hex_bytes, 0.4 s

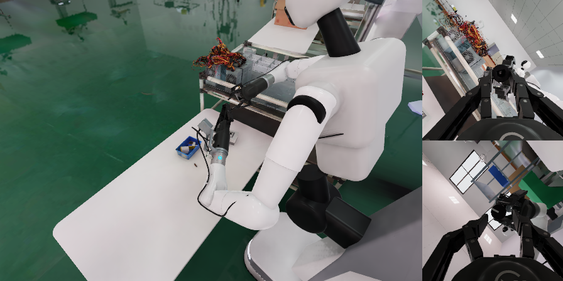R 96 592 824, -75 6 -66, 49 72 -49, 42. L 68 591 787, 14 -20 97, 54 -80 -25, 28. Camera 997, 0 71 70, 100 0 0

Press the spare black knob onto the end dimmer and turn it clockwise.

7E87DD8CD8117E080A8F28087FC7FF800800800DC3
